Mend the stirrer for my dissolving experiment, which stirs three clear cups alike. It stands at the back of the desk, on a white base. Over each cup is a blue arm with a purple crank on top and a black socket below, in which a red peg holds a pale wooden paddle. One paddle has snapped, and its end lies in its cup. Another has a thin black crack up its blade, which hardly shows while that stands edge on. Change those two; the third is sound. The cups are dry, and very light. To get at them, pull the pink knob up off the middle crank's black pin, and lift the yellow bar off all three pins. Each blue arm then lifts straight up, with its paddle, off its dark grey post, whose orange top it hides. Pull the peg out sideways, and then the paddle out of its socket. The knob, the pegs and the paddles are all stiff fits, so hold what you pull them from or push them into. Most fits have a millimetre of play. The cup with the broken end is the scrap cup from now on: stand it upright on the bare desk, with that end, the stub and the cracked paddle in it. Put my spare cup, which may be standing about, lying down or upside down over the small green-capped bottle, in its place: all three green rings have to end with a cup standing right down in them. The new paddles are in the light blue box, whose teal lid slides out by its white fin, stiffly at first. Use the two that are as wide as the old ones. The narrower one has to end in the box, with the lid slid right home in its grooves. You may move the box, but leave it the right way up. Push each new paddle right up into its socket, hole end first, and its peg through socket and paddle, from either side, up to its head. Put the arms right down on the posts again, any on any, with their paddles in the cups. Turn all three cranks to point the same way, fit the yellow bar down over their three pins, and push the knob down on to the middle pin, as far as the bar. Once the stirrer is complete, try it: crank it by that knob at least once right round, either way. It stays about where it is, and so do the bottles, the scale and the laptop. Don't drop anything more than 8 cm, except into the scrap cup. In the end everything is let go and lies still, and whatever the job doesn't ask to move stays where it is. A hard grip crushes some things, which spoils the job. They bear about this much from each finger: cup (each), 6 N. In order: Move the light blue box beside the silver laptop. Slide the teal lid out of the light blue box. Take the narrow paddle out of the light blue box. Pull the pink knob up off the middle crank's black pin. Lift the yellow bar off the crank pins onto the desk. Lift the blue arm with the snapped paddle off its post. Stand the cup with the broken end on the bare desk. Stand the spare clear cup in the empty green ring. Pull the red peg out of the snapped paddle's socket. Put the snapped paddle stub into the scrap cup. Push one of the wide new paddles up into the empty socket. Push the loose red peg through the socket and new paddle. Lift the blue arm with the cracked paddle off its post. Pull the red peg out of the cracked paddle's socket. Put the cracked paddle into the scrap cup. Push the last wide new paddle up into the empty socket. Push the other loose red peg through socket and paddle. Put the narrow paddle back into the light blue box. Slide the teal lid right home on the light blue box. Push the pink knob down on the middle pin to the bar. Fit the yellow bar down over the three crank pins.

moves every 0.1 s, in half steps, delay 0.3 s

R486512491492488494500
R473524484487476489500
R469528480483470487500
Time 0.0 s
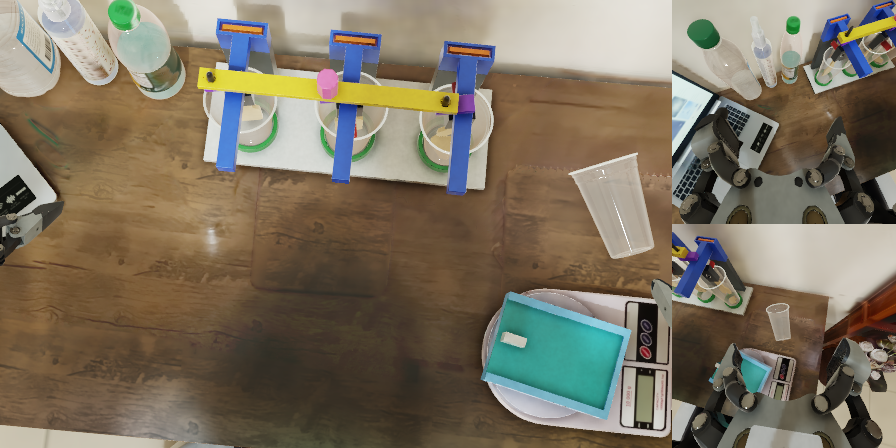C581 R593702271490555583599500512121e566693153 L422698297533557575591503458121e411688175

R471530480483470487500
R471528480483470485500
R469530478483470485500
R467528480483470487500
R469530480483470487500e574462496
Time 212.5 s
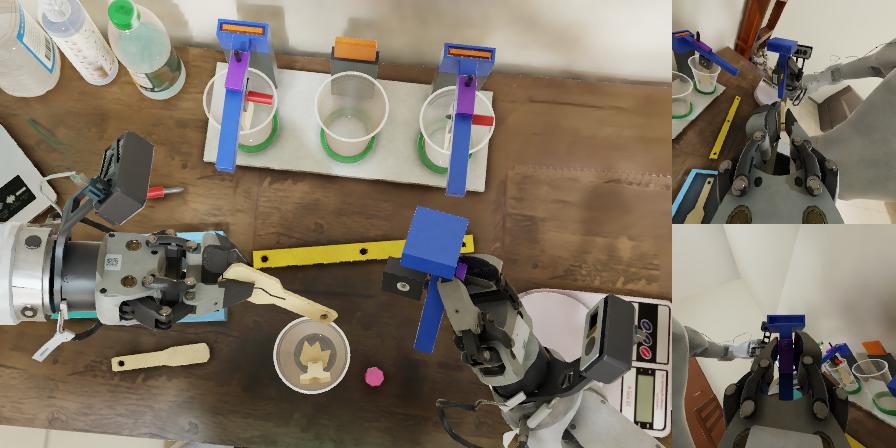C581 R525678270445440558535547581019e605678179 L485680266598521495508446416005e366643220

R516496509518506465490 L519520485518518527496
R516496509518506465490 L519520485520518527496e523536523
R516496509518504463490 L519520485519518525496e526538528
R516496509518504463490 L519516487519518525496
R516494509518504465490 L517520487520518527496
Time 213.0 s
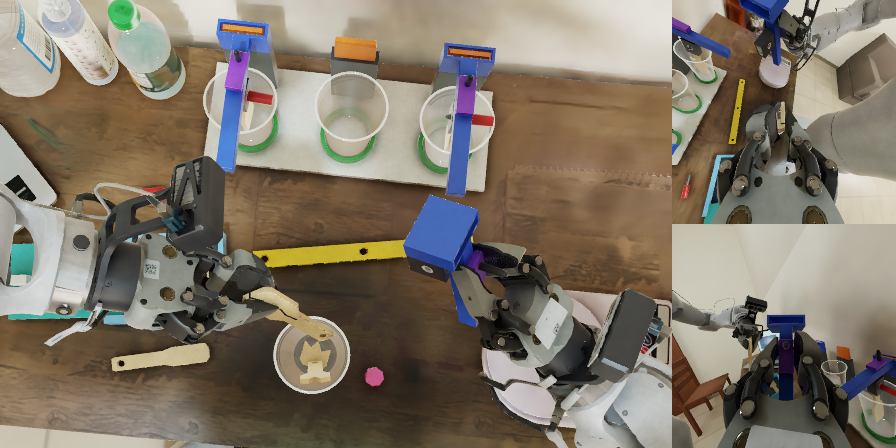C581 R529679272429454554550520584019e612670180 L489687262586548485505463407005e370649226

R510494505511502481490 L519520485521520525496
R504492500504500496490 L519520483519520525496
R500494498 L515510491511510515496
R500494498 L513508491509510513496
R500494498 L509516490511512519496
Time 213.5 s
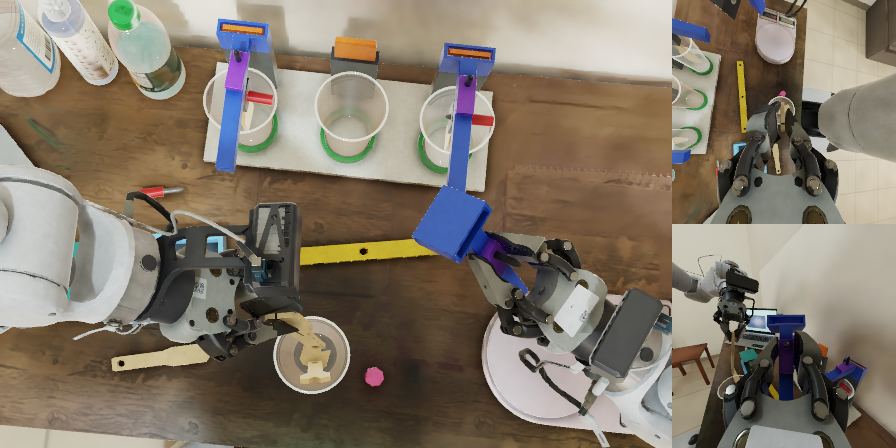C581 R531679274421466552555500584019e616663180 L493693259568571483496480402005e378656235

R500494498 L515512491511512515496
L508504494508506506496
L506504494506504506496
L504508496505506510496
L508508494505508510496
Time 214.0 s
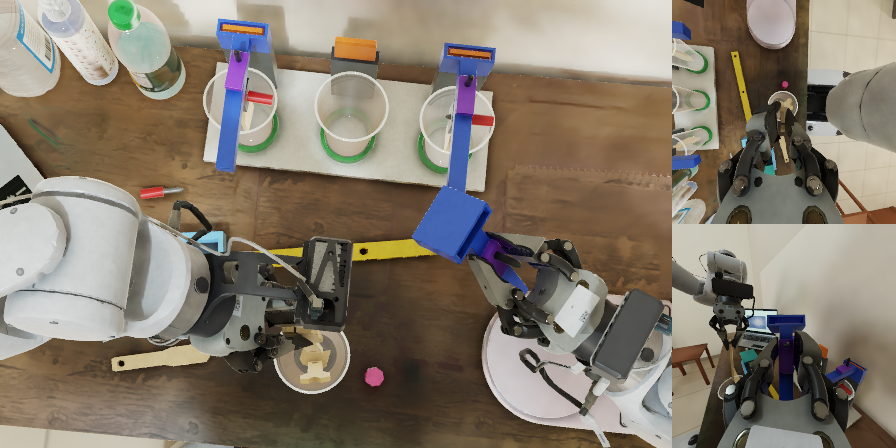C581 R531679274421465551555500584019e616663180 L495696257558580484490487401005e385659242

L506508496506506508496e512482529
L506508496506506508496e510474529
L502510498507504510496
L502504500504502506496
hold
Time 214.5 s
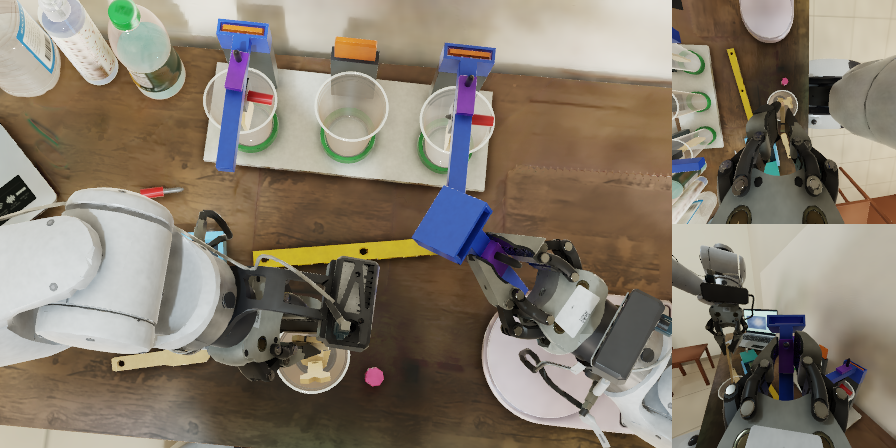C581 R531679274421465551555500584019e616663180 L496698255550585485486491401005e388659246

hold
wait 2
L500514504
L502526508
L500542504
L500552502e494502492
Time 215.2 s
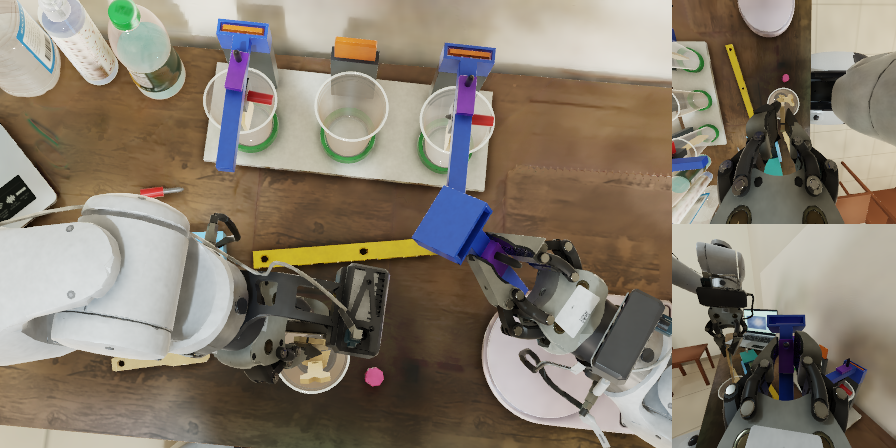C581 R531679274421465551555500584019e616663180 L497699256548587486485493401005e390658248

L498554498e494502494
L496548500
L498538498
L498522496
L500518496
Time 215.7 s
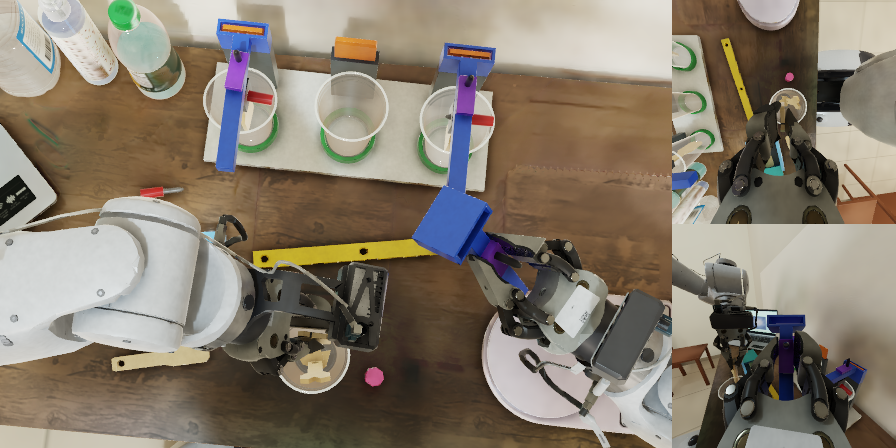C581 R531679274421465551555500584019e616663180 L497711257548587486485493401005e390659247

L500518498
L498520498
L500516498
L500514498
L500512498
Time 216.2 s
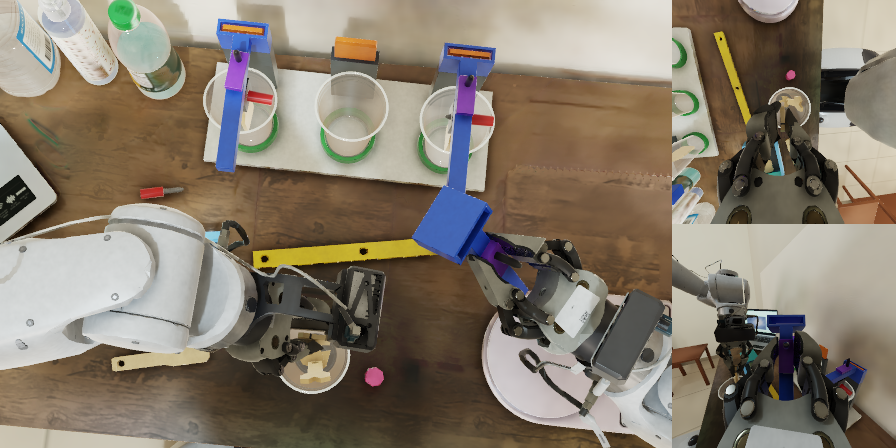C581 R531679274421465551555500584019e616663180 L497716257548587486485493401005e390661246

L500512498
L500514498
L500510498
L500504498
hold
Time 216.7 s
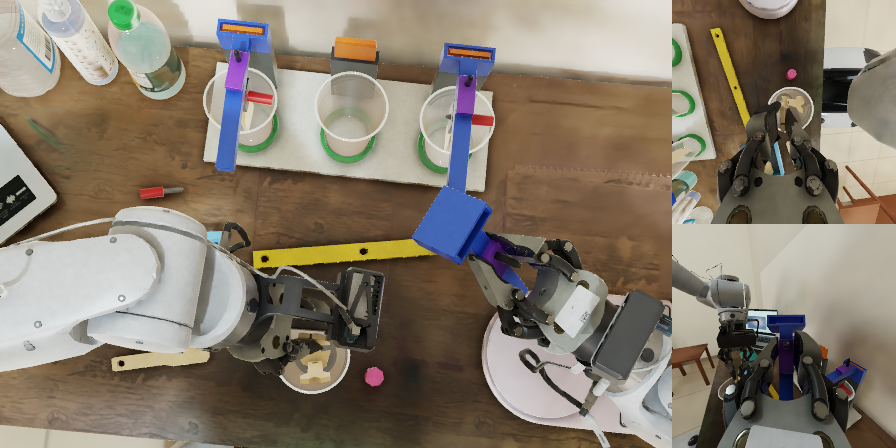C581 R531679274421465551555500584019e616663180 L497719257548587486485493401005e390662245

L500502498500500500514
L500502498500500500514
L500500498500500498511
hold
hold
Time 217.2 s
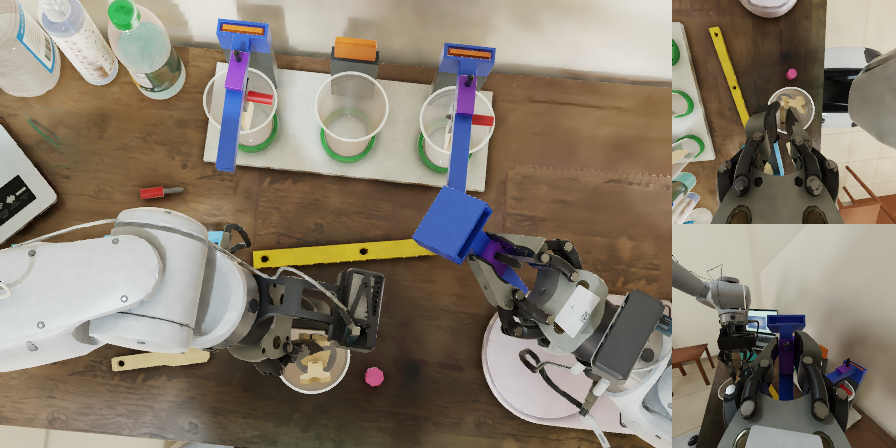C581 R531679274421465551555500584019e616663180 L497719257548587486485493401014e390662245

hold
hold
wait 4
L486482507502498502526
L473464512502498504526
L457484523504496504516
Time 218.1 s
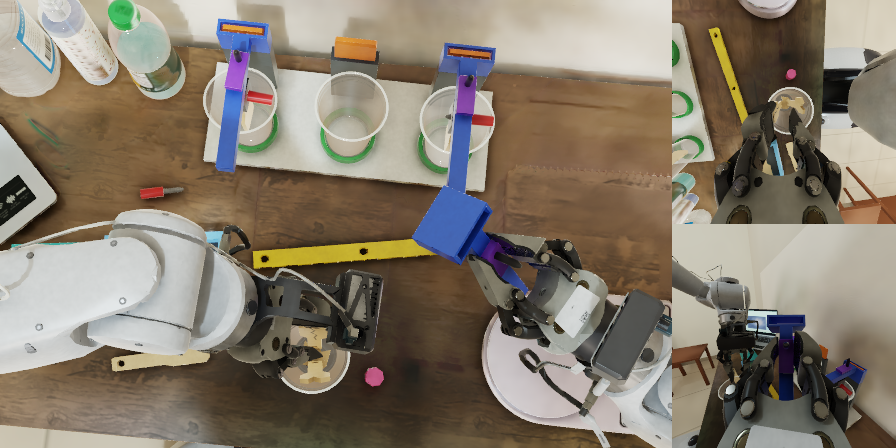C581 R531679274421465551555500584019e616663180 L497719256548586486485493401016e388661244

L444514529504494504500
L434530526504492506500
L459520518502494504500
L461520516502494504500
L449526521504494504500
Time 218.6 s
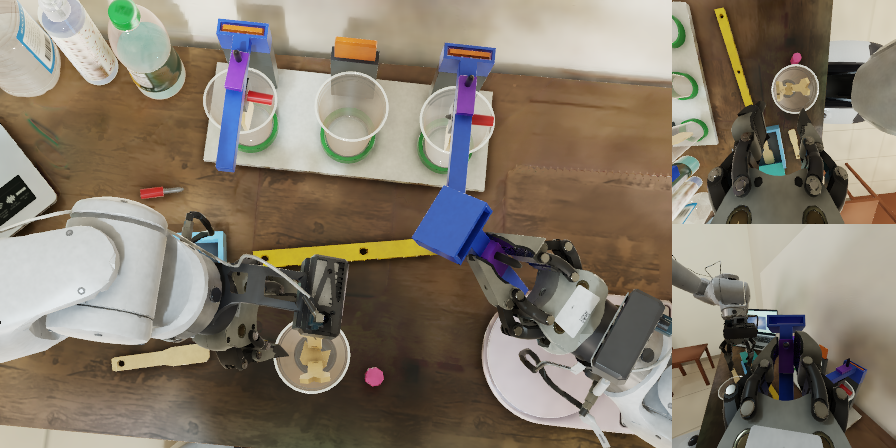C581 R531679274421465551555500584019e616663180 L485718261546588490489495401040e382656241

L434532526504492506500
L459520516500494504500e483496477
L459520518500496504500e485498479
L449526523502494504500
L434532528504492506500
